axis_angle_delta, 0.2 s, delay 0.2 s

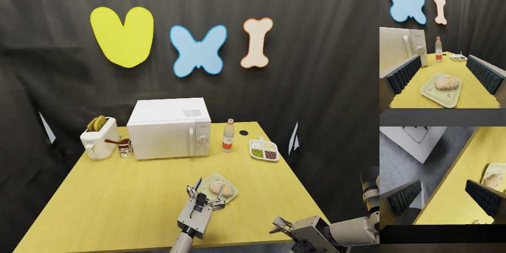R 289 -275 91, 26 22 -94, 72 60 34, 76. L 454 -68 174, 90 -44 -2, -44 -90 0, 76. Base. Head 0 34. Camera 71 3 684, 83 1 -56, 0 -100 -2

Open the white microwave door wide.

left position: 0.0 0.0 0.0
base: 1.8 1.0 -0.1
head: 0.0 0.1
